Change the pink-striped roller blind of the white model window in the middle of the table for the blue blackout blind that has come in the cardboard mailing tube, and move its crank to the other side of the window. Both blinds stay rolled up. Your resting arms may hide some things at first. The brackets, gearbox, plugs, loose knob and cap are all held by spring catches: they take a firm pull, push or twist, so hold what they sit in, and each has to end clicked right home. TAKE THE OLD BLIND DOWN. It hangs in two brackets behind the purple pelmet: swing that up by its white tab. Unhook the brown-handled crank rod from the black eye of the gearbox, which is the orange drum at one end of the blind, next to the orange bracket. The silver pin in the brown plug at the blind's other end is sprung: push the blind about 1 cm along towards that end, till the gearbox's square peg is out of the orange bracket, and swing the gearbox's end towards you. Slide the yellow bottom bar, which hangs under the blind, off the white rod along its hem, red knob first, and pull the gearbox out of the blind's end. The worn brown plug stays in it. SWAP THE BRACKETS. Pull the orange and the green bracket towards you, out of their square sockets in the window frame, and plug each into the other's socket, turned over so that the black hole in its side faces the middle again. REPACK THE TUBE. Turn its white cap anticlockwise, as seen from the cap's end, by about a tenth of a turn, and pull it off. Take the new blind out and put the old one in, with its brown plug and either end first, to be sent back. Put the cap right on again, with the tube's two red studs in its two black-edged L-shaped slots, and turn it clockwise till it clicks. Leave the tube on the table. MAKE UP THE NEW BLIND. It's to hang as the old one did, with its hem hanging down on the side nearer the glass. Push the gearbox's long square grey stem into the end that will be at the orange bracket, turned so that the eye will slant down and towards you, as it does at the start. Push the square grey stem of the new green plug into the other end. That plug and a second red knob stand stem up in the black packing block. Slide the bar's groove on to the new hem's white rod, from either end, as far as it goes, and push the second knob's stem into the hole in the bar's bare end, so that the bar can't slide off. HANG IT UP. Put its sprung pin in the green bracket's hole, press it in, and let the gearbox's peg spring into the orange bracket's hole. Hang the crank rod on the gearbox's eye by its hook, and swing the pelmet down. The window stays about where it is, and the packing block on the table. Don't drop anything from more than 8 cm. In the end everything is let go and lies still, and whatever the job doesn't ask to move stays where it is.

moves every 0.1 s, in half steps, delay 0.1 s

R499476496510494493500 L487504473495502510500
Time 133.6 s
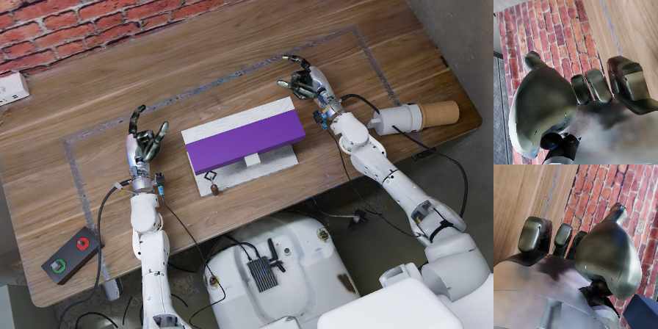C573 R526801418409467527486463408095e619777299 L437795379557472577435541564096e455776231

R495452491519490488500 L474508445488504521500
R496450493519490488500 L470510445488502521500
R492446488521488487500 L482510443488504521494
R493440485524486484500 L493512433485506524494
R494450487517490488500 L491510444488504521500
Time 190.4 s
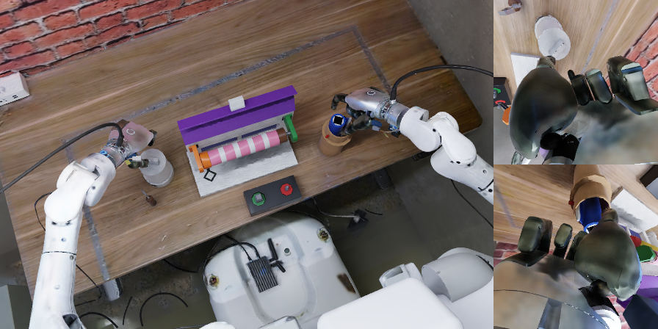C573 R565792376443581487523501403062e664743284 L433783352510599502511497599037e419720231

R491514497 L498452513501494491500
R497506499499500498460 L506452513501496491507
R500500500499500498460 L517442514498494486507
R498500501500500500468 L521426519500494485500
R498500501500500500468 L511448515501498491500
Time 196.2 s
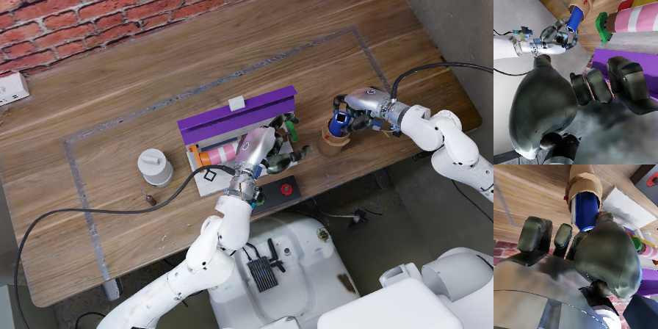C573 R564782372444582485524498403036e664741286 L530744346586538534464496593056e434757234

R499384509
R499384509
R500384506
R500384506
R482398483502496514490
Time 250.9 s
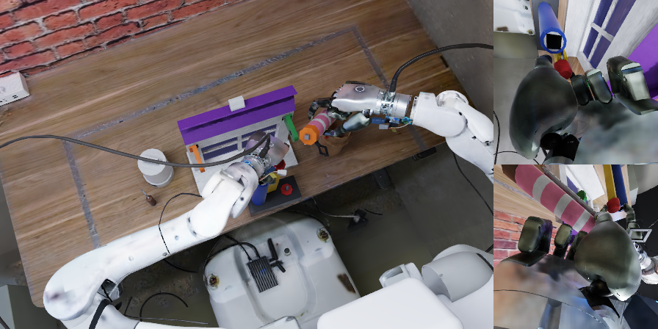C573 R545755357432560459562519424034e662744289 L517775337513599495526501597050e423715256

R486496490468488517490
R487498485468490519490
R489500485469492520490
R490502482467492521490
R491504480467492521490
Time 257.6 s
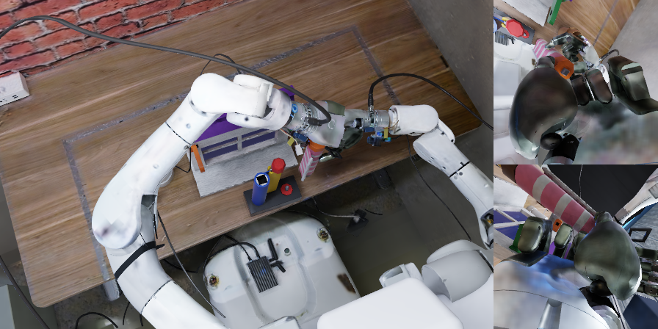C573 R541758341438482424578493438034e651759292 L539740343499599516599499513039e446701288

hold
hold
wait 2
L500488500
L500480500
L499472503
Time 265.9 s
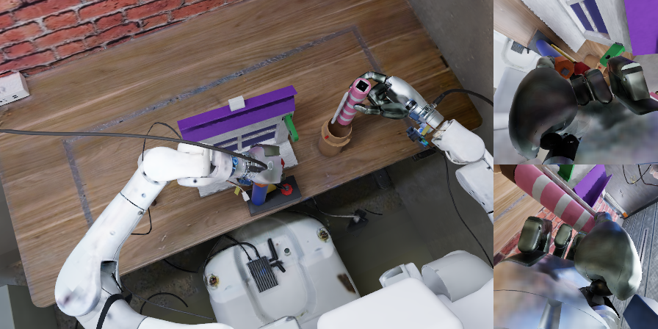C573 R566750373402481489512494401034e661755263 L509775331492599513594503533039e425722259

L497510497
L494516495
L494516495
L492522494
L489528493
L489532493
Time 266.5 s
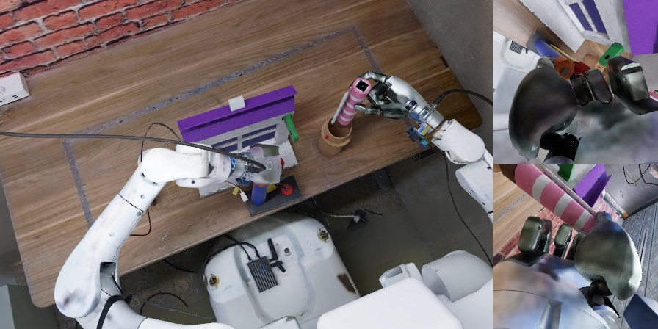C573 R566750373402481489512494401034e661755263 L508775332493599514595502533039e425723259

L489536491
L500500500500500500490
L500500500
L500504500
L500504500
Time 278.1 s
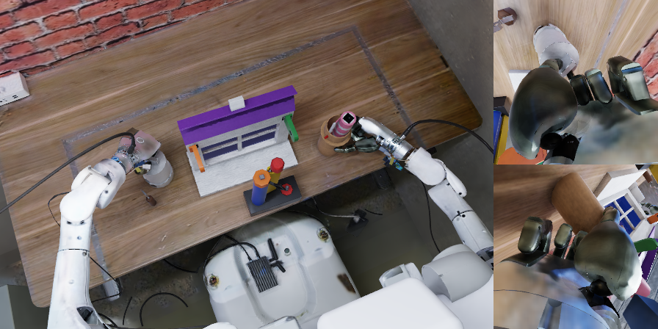C573 R567818373402517489511501401069e646771269 L432805352500600500519500598009e422733235

R499504498500500500460 L497502499500500500494
R499504498500500500460 L498500501500500500494
R499504498498500501460
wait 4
L501470502
L501438504
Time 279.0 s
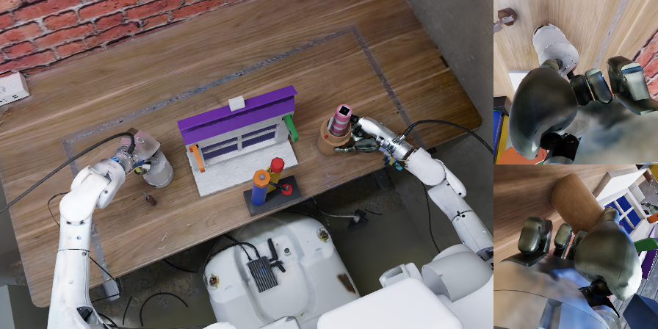C573 R567818373402517489511501401068e646771269 L432804351500600499519501598009e422732235

L512408530505504503494
L520396550508508504494
L540398567509508501494
L547406575509508501494
L553412575509506501494
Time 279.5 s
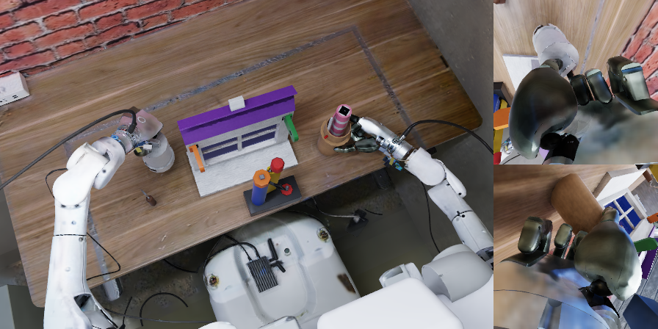C573 R567818373402517489511501401068e646771269 L437785360498600502523499597009e422729242

L559414574509506501494
L564418570509504501494
L568422569511502501494
L573424565511502501494
L576426562509500501494
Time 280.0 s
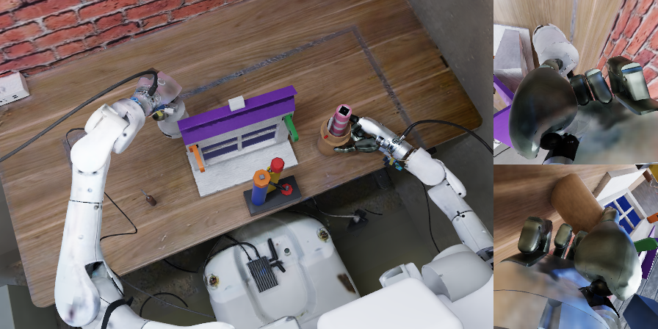C573 R567818373402517489511501401068e646771269 L451766377497600509525493596009e426727257

L583428557509500503494
L589428556509500503494
L594432550509500501494
L595432547509498501494
L585444536508498499494
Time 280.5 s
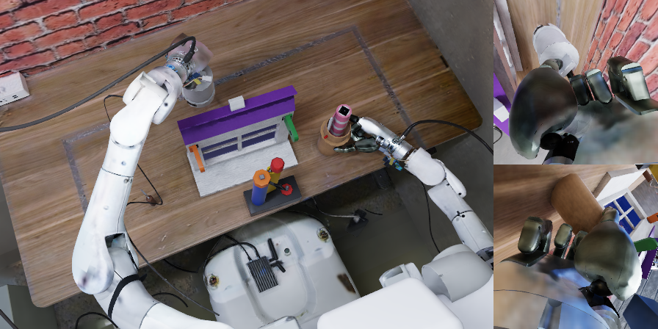C573 R567818373402517489511501401068e646771269 L470749391494599515523487596009e433724272

L577454526506500500494e534498542
L566462521504498501494
L549472514
L548474512504500499494
L557474513503496501494
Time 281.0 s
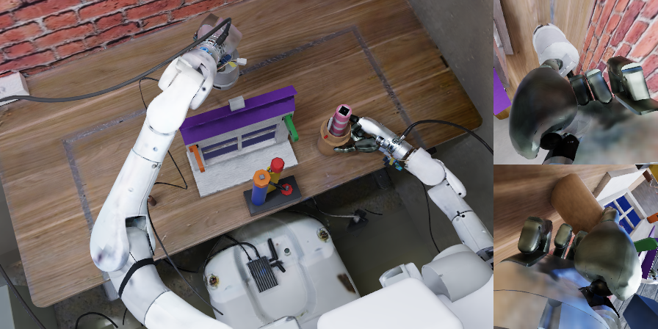C573 R567818373402517489511501401068e646771269 L486740397493598519521483596009e440723281

L574466514
L553474508
L548478506502500499494
L556480505502496499494
L577474505e530470528
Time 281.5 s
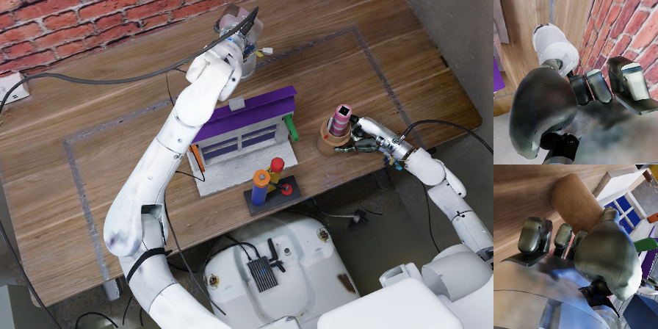C573 R567818373402517489511501401068e646771269 L500734400492598520518481597009e448719288

L553480502e516470518
L549482501501500502494
L561484500
L582482495498500501494
L551488496
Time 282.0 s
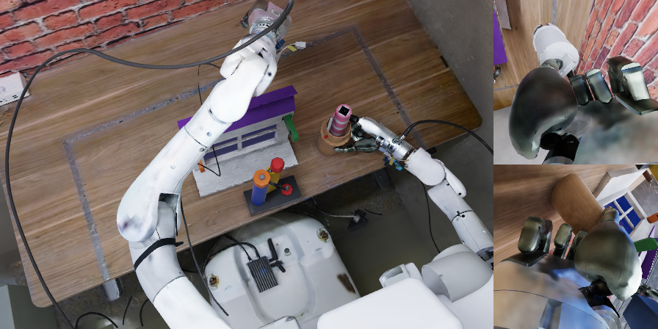C573 R567818373402517489511501401068e646771269 L513731400492598520517482597009e454715293

L550492492499502498494e516472512
L559494487497500497494e519468513
L573490485496502501494
L551494488
L548500485496504499494
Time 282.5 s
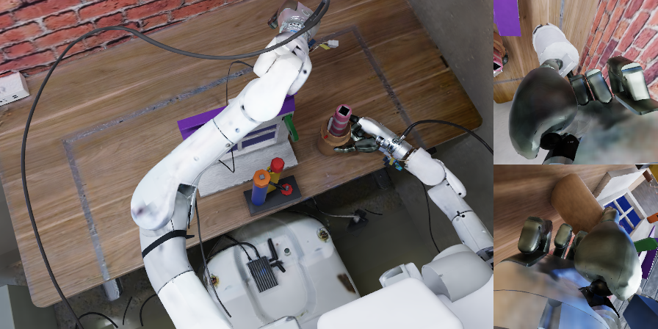C573 R567818373402517489511501401068e646771269 L528729398493598517518484597009e461709297

L556504478492504496494
L575506472492506496494e526470510
L547502483e512466505
L538504482496504501494
L552512471493506498494
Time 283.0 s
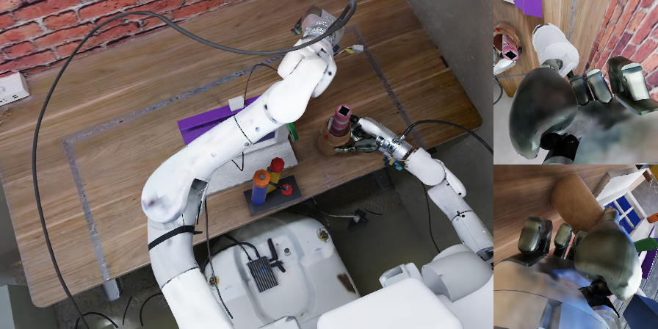C573 R567818373402517489511501401068e646771269 L540730393496599512520489597009e466705299

L566518462491510499494
L544512473493506498494e511480503
L540518473493506498494e504480501
L540518468496506499494
L549524461493508498494
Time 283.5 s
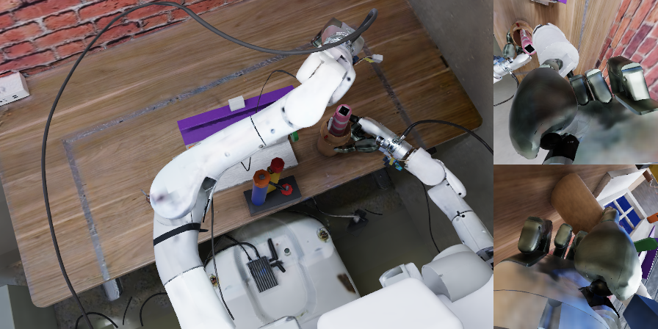C573 R567818373402517489511501401068e646771269 L552734386498600505525495597009e470703301

L540520468495508497494
L529520474e504488501
L528518474497504499494e502482499
L521514479
L516510484498502501494
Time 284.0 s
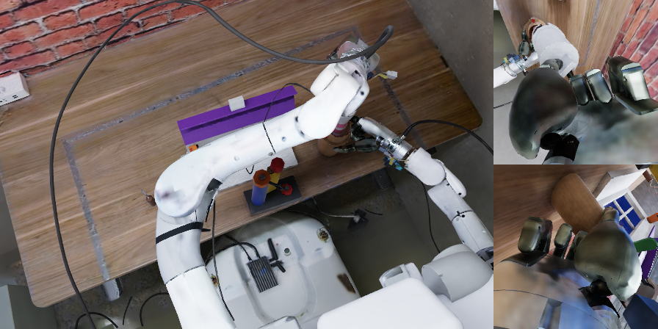C573 R567818373402517489511500401068e646771269 L561739379499600502529498596009e472702301

L519510486
L517510486
L515510487e500486500
L512510486498502501494e497482499
L508504491
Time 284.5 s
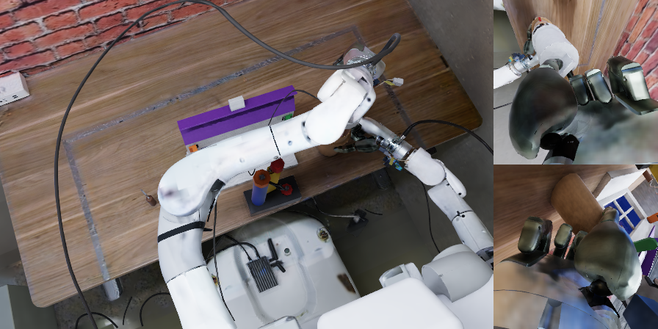C573 R567818373402517489511500401068e646771269 L564742376499600500530500595009e473702301

L510504493500502500494
L510502493
L506500494
L503502497
L503502497
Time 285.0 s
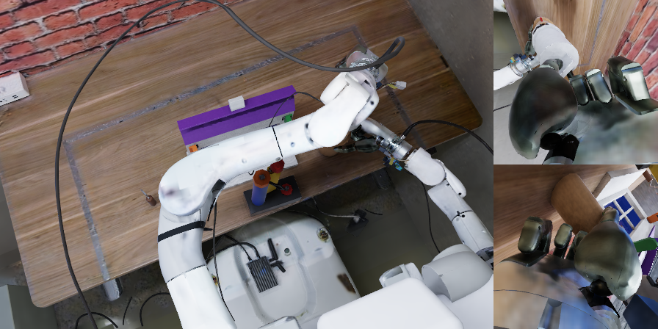C573 R567818373402517489511500401068e646771269 L565742375499600500531500595009e473700301

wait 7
L494502502
L489504506
L485506507501498497494
L485506507
L490504503
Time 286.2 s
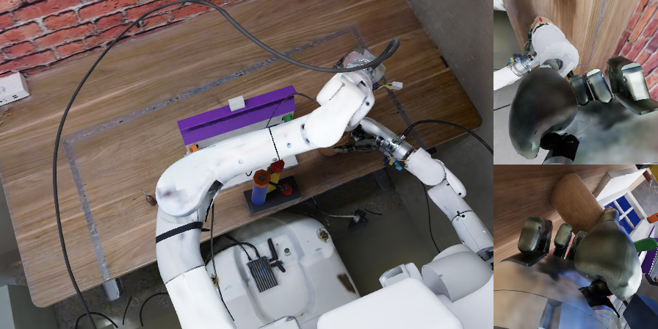C573 R567818373402517489511500401068e646771269 L564743375500600501531499595009e472701301

L496506501e495492497
L498512501e496492499
L495512504
L497512503
L498512501
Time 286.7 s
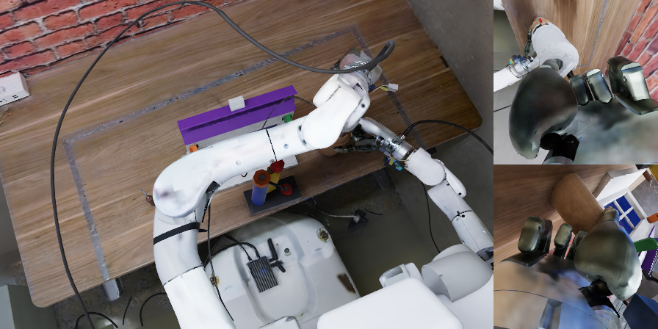C573 R567818373402517489511500401068e646771269 L563746375501600501531499595009e471701301

L498514501
L498514501
L498514501
L498514501
L500514500
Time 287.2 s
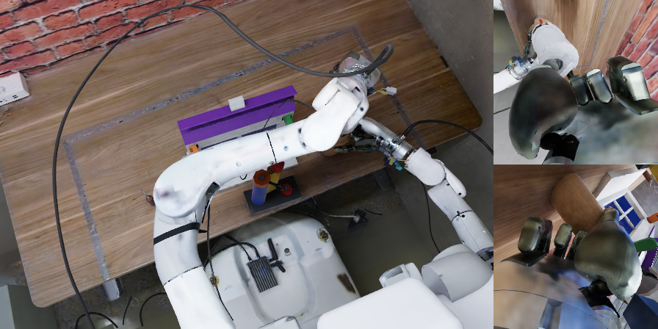C573 R567818373402517489511500401068e646771269 L564749375500600501531499595009e470703301

L501514502
L501514502
L500514500
L500516500
L502514499
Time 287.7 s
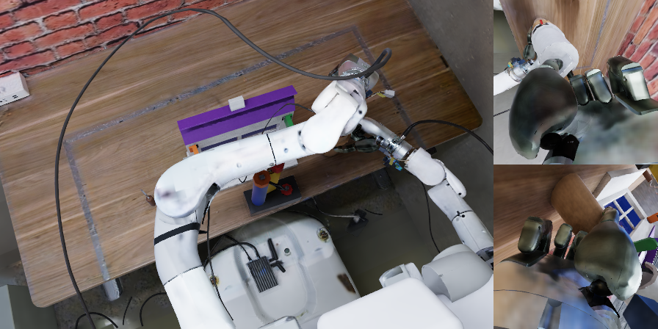C573 R567818373402517489511500401068e646771269 L564753375500600501531499595009e470705301

L502514499
L502514499
L502514499
L502514499
L504514499
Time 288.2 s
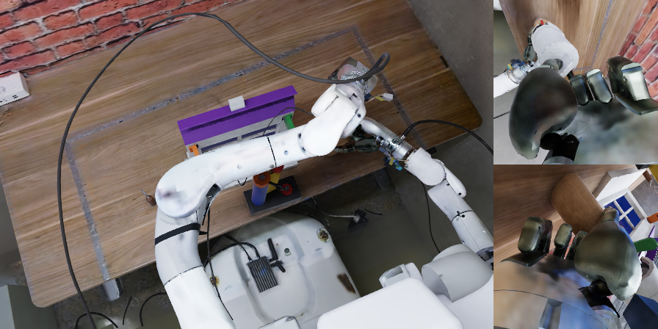C573 R567818373402517489511500401068e646771269 L564756375500600501531499595009e470707301

L504514499
L504514499
L504514499
L504514499
L504514499
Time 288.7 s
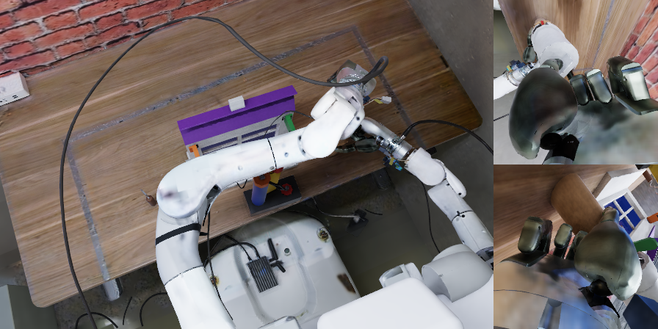C573 R567818373402517489511500401068e646771269 L564760375500600501530499595009e471709301

L504516499
L504514499
L504514499
L502514499
L502514499
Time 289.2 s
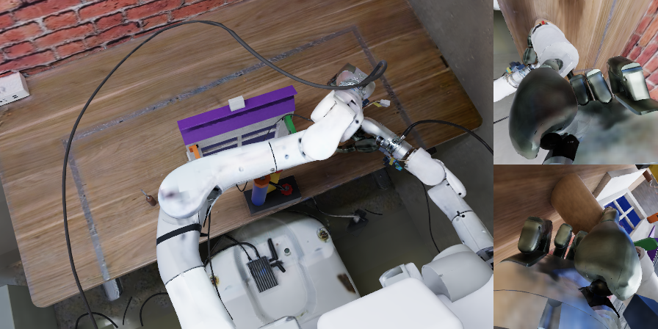C573 R567818373402517489511500401068e646771269 L565763375500600501531499595009e471710301

L499518498
L499518498
L501520496
L499520496
L499522496
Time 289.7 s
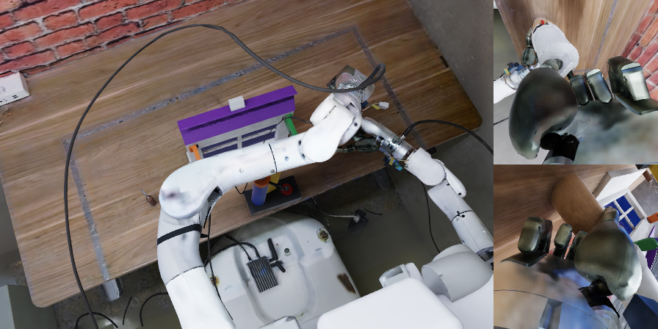C573 R567818373402517489511500401068e646771269 L565766376501600502530498595009e471712300

L499520496
L499520496
L499520496
L499518496
L499518496
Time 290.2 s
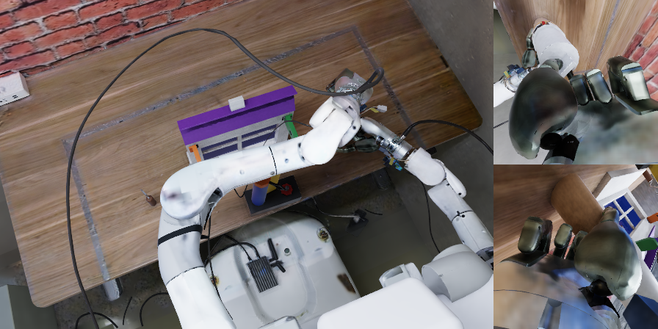C573 R567818373402517489511500401068e646771269 L565769375501600502531498595009e471714300

L497520499
L497520499
L499520496
L499520496
L497518499
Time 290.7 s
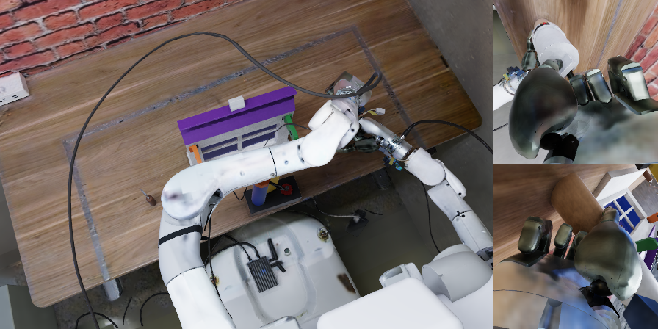C573 R567818373402517489511500401068e646771269 L565773375501600502531498595009e471716300

L497514499
L500500500500500500494
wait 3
L497502499498512501494
L497502497499524503494
L493502498499528503494
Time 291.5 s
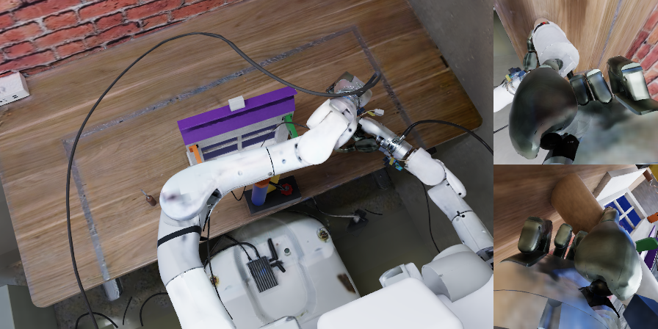C573 R567818373402517490511500401068e646771269 L565773375501600502536498593009e470716300

L493502498499530503494
L494502500498530501494
L494502502498528501494
L494502502500528500494
L494502502500528500494
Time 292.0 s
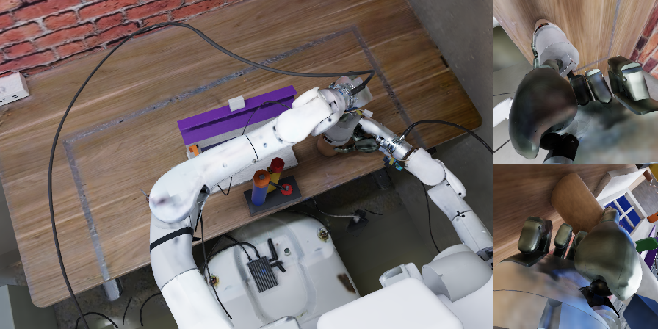C573 R567818373402517490511500401068e646771269 L565773375501600501560499580009e466714299

L494502502498528501494
L496502501501530502494
L498502501501530502494
L497502503501528502494
L497502503501528502494
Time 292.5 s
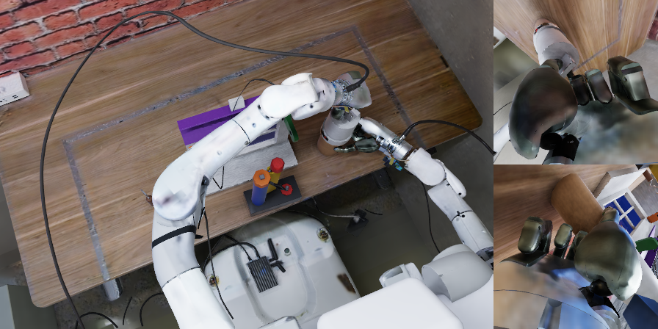C573 R567818373402517490511500401068e646771269 L565773375501600501579498561009e468711300

L499502503501530502494
L499502503499516503494
hold
hold
hold
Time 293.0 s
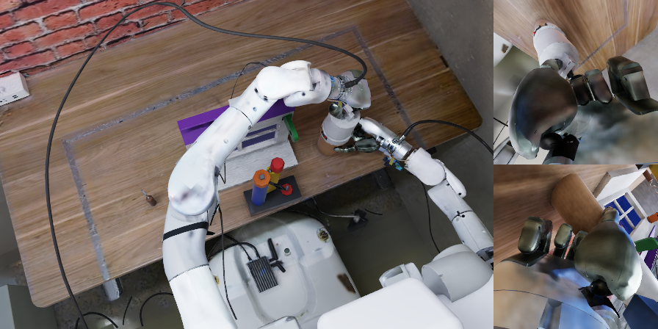C573 R567818373402517490511500401068e646771269 L565773375501600500587499548009e476708302

hold
L498502501501514502494
L498502501501526502494
L498502501500516500494
hold
hold
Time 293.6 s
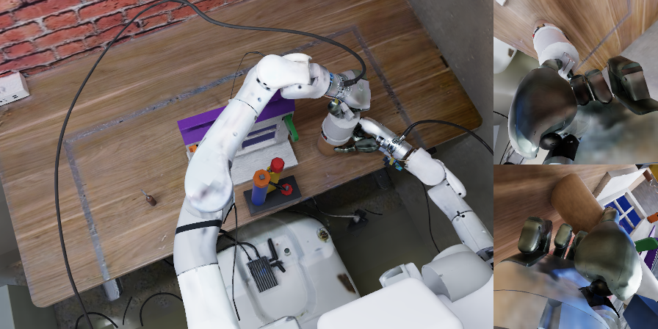C573 R567818373402517489511500401068e646771269 L565773375501600501592499538009e483707303

hold
L498502501500500500532
L498502501500500500532
L500500500500498500518
L502496499
hold
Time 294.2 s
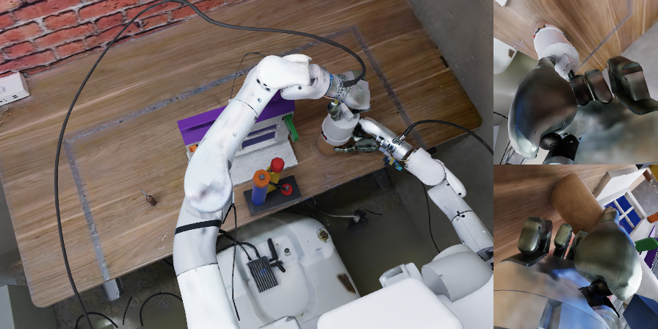C573 R567818373402517489511500401068e646771269 L565774375500600501592499538034e483707303

hold
hold
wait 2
L500470500
L500440500
L499446504
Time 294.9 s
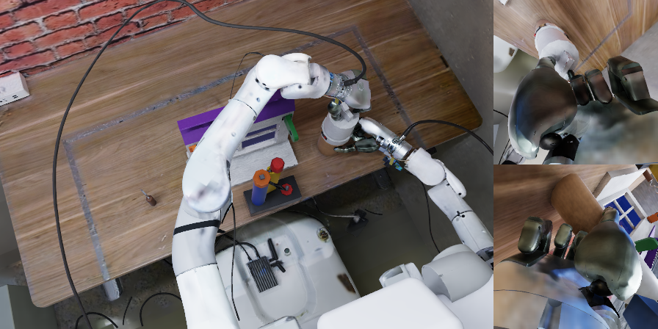C573 R567818373402517489511500401068e646771269 L565771374501600500592499539034e481706303

L489448504499496496500
L480440498494492489500
L480448504499492490500
L463462501497488490500
L449464491494486487500
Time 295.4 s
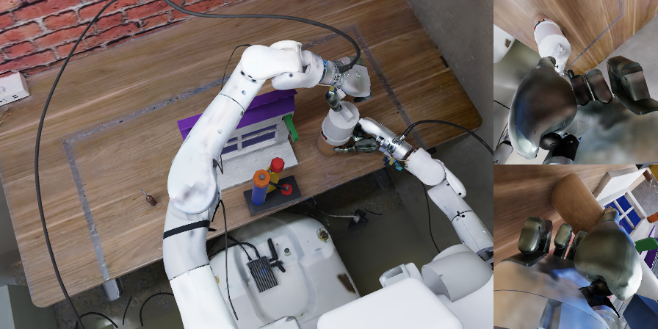C573 R567818373402517489511500401068e646771269 L562757374508600498590494544034e475702301

L434462496493484485500
L457478497495490491500
R508492504501502497490 L457484497496492493500
R516482510501506497490 L447480492494490489500
R523474514502510499490 L428474498494484487500
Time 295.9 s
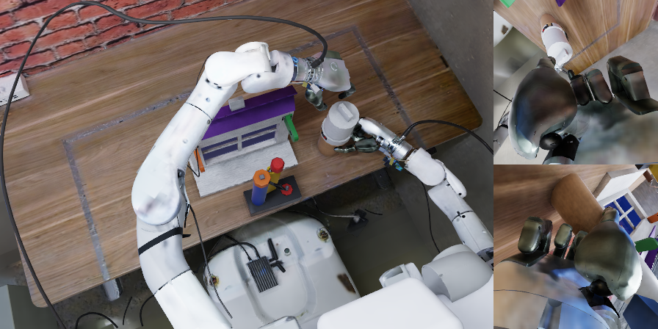C573 R567818373402518490510500401068e646771268 L549750373518598493584488553034e460703297

R518474515503508501490 L451484499496490493500
R529476526503514503490 L453488496498492492507
R546476538505522503490 L445482492495490491507
R558478542505526503490 L426480498494486489500
R537478530505516503490 L451488499498490492500
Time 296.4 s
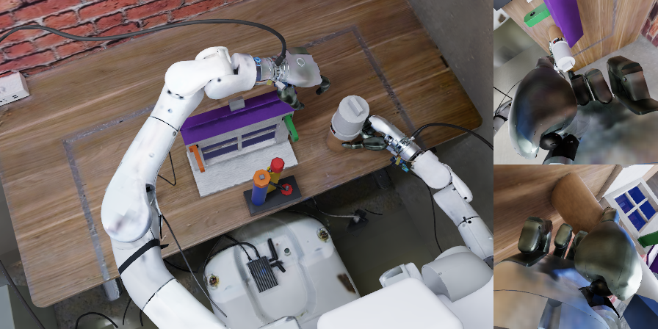C573 R575817377402519502498499400068e648770264 L534745372528596491576484563040e447704289

R537480530505516503490 L451492497496490493500
R546478538505522503490 L444486495495490491500
R556480543503526503490 L426486498495486491500
R537478530505516503490 L451492499496492495500e478514478
R532480528505514503490 L451494499496492495506e481514481
